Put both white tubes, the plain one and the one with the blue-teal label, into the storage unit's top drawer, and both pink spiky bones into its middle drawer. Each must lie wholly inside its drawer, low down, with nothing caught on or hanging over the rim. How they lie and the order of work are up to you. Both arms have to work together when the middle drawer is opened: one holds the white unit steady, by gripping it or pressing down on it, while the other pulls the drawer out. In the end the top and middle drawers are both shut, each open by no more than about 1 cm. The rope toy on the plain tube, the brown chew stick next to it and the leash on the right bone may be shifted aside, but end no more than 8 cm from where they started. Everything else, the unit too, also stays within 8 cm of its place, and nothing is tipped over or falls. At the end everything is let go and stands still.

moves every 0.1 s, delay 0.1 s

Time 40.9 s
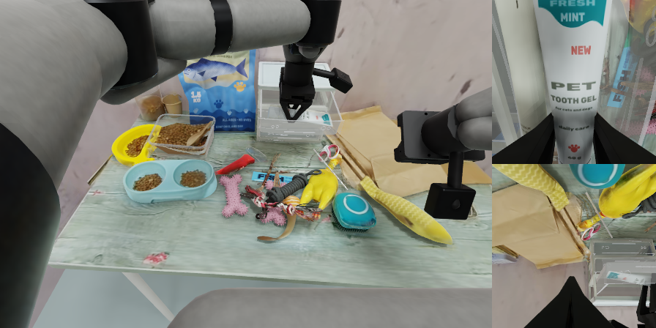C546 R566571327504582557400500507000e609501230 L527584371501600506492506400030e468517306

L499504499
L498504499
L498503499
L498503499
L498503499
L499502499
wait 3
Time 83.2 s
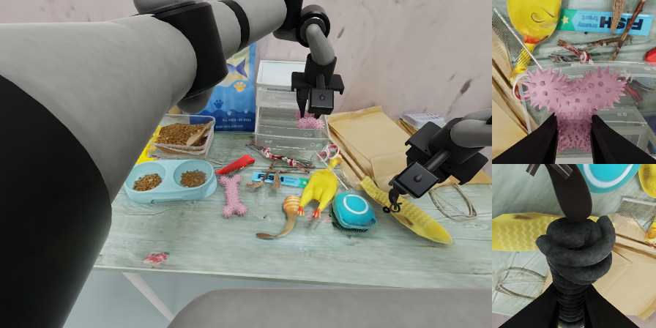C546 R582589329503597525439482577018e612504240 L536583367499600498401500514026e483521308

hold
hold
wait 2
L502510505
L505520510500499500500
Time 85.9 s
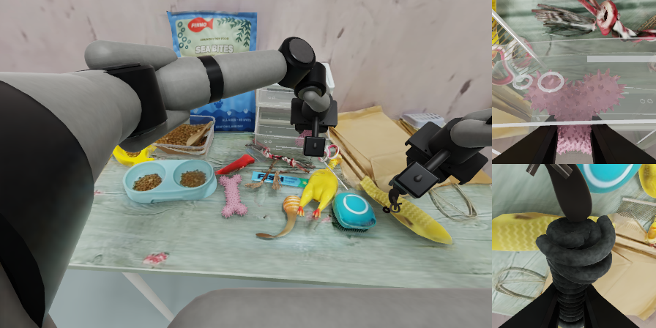C546 R582589329503597525439482577018e612504240 L539599377504591540401499512027e465534309

L499500500500500500517
L500500500500500500511
hold
hold
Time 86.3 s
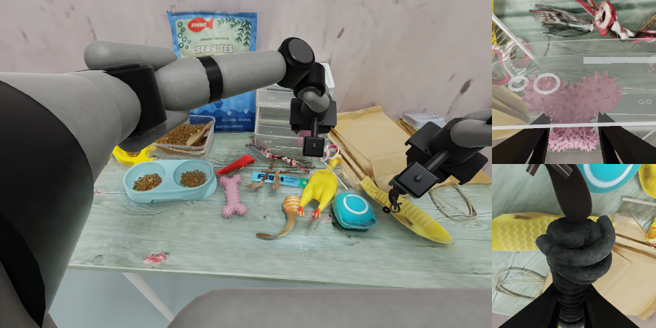C546 R582589329503597525439482577018e612504240 L539600377504591540401499512042e464533309

hold
L500485494
L499470487
L491459480
L484457477
L466472470
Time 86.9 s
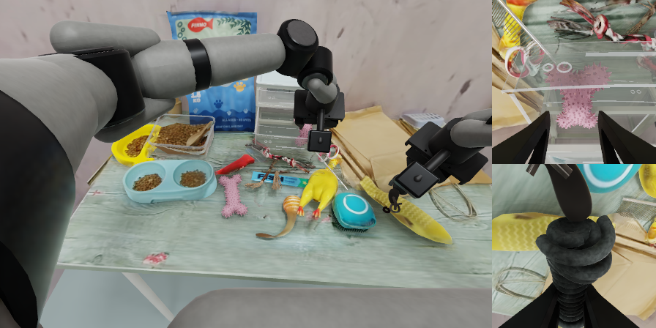C546 R582589329503597525439482577018e612504240 L539589369506592540401500513042e458528306

L453486464
L445498459
L445499460500496500500
L450503459500492500500
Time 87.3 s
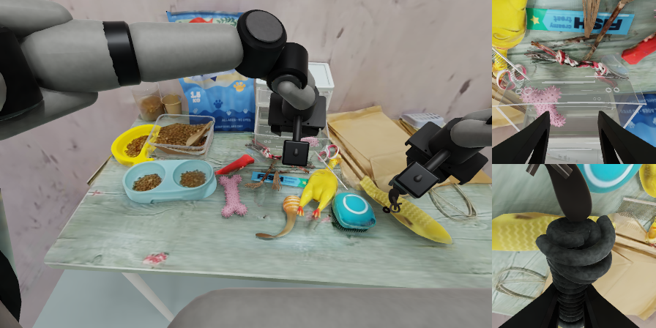C546 R582589329503597525439482577018e612504240 L522584353505591540401499513042e440520296

L452511458500489500500
L453517457500487501507
L454518459501485500507
L463515467501488500506
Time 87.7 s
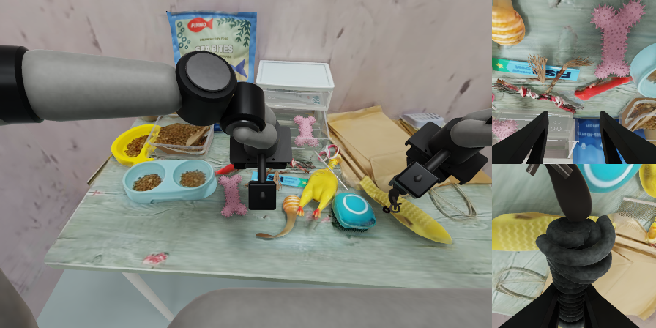C546 R582589329503597525439482577018e612504240 L503589334498591540400499498046e425515280

L471511474500490500500
L485504488501494500500e498488483
L494501496e502490493
L501495504
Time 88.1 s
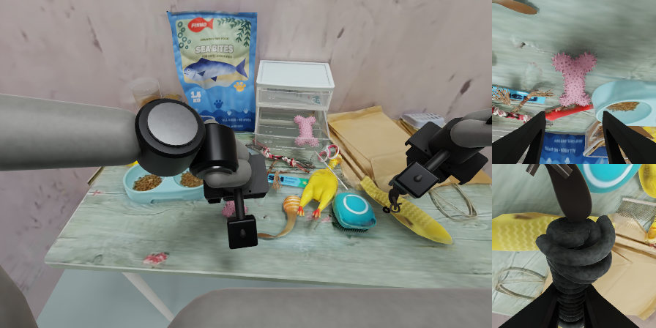C546 R582589329503597525439482577018e612504240 L494594324494592539401499486050e420512269

L500496506
L500499503
L501499502
L501499502
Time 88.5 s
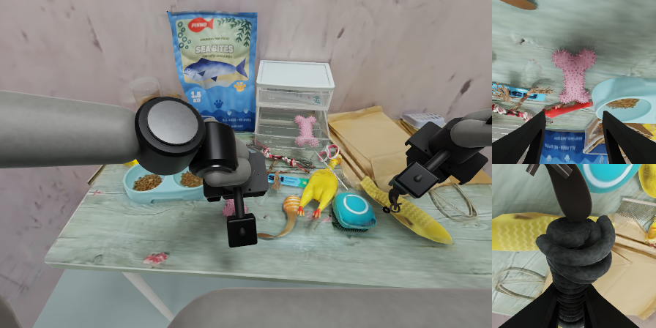C546 R582589329503597525439482577018e612504240 L494594325494591540401499486050e421511269

hold
hold
hold
hold
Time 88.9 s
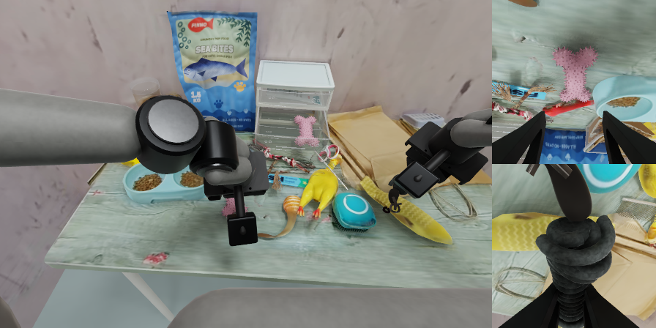C546 R582589329503597525439482577018e612504240 L494593325494591541401499486050e421512269

L499513506
L497526513
L495538516
L496543515
L498537512499501500496e508515520
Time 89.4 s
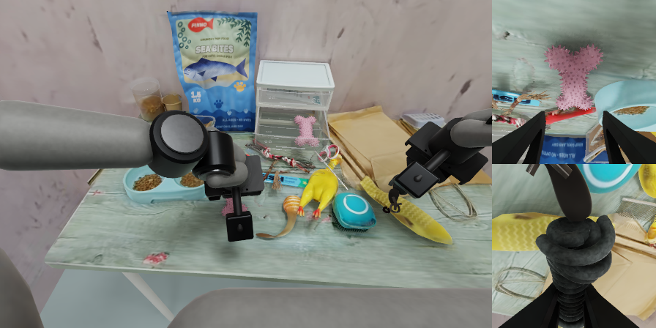C546 R582589329503597525439482577018e612504240 L492603332494591542401500486050e422516274

L500530508e508511516
L501522507
L501520509
L499515503499500500495
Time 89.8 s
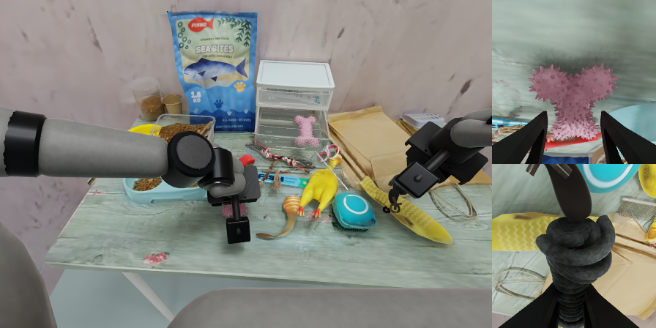C546 R582589329503597525439482577018e612504240 L492614336494591541401499487046e425521280

L500506500499500500495
L501501499500500500490
L502501499500500500490
L501501499500500500490
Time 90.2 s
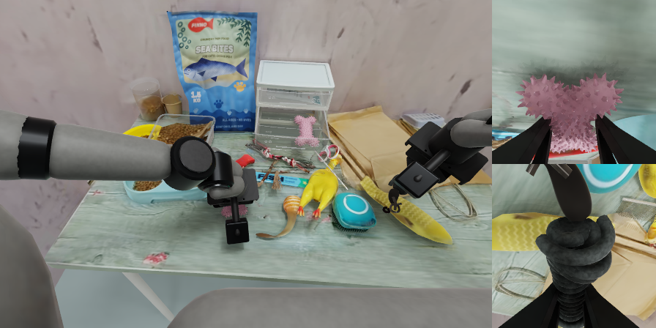C546 R582589329503597525439482577018e612504240 L491617337494591541401499486035e425523282

L500501499500500500490
L500501499500500500490
L499501499500500500490
L499501499500500500495
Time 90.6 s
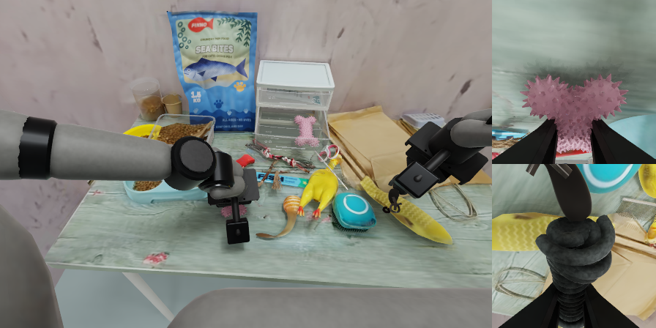C546 R582589329503597525439482577018e612504240 L491617337494591541401499487027e425523282

L499501500500500500495
L501494492493500499495
L503488483487500498505
L502480481486500498500
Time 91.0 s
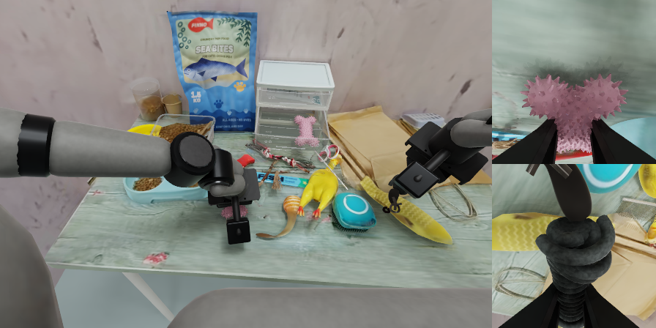C546 R582589329503597525439482577018e612504240 L492616335495594535401500486027e425522281

L501475483487500499500
L499457493494500500500
L499443499
L508439512499503500500
